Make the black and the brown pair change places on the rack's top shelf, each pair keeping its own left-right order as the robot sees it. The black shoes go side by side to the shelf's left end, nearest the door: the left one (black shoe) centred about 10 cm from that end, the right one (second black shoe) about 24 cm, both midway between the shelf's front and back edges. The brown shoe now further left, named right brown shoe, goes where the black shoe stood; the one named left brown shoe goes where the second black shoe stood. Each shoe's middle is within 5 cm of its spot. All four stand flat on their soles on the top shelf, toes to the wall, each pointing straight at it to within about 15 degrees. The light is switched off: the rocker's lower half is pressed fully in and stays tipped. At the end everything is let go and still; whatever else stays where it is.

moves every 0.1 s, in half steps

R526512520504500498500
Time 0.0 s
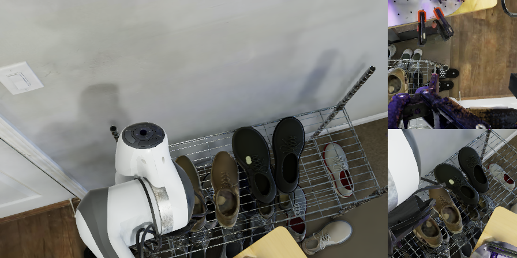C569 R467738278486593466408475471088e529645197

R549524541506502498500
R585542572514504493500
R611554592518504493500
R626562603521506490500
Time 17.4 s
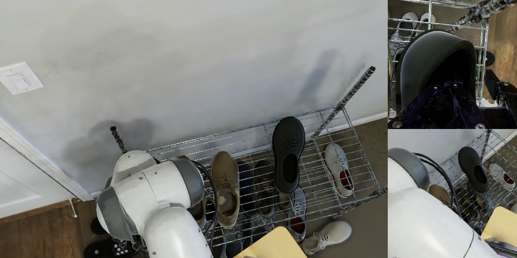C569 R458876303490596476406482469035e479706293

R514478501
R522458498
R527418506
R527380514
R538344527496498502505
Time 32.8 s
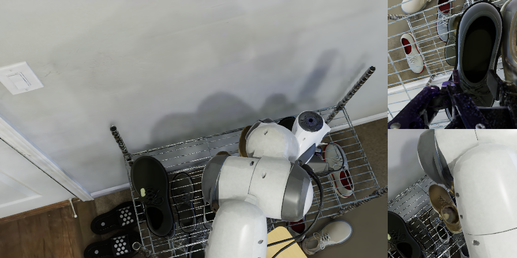C569 R593850356514599499401514508040e531703297

R512490475499510492500
R500488478498506496500
R498488478498504496500
R498490476
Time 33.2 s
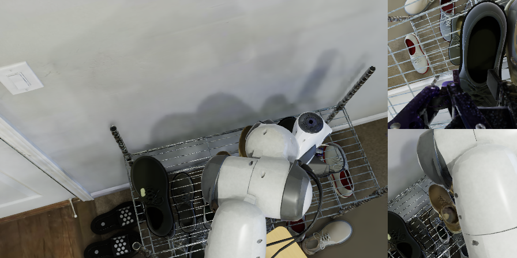C569 R594850355516599500402516510040e530703298

R496490478
R495490484
R495488490
R496488496
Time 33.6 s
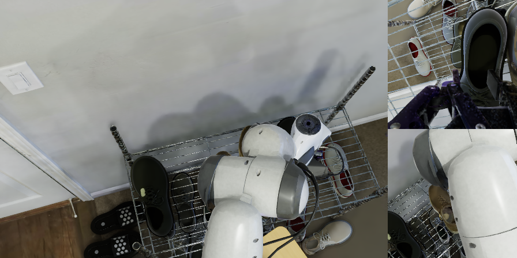C569 R594850353517598498402517511040e529702298

R498490498
R500494500
hold
hold
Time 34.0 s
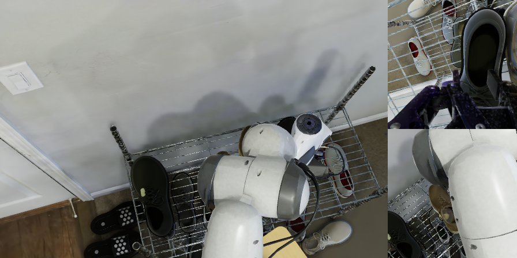C569 R593849353517599498402517511040e529701297

R500504500
R500504500
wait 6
R511538509
R519572519
R525606518
R529630516
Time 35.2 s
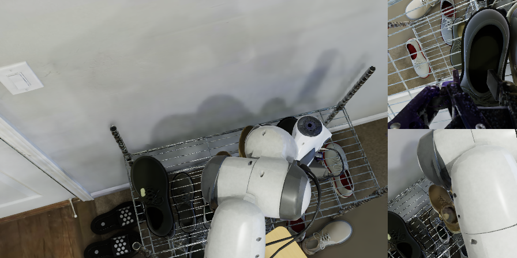C569 R595856353516599498402516511040e531707298

R527630510
R523622510
R519598511
R513578513
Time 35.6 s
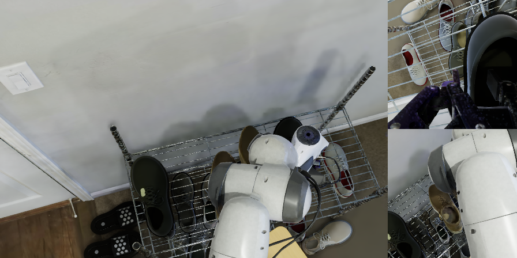C569 R596871350515599496402515511040e535720299

R511552517
R509530519
R508518522
R507510520
